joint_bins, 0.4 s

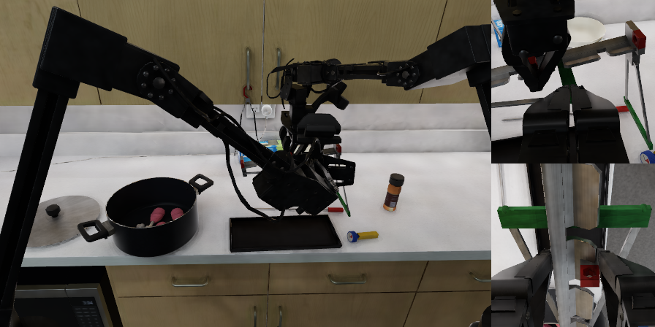R joints 25 34 -24 0 79 112, 474 -84 244, 0 0 -100, -100 -2 0, 33. L joints -62 26 15 -72 -56 45, 391 -109 285, 96 -17 -20, -17 -99 2, 0. Camera -189 44 591, 88 -3 -47, -3 -100 0

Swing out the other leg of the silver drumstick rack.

128 128 128 128 128 128 0 128 128 129 129 127 127 0
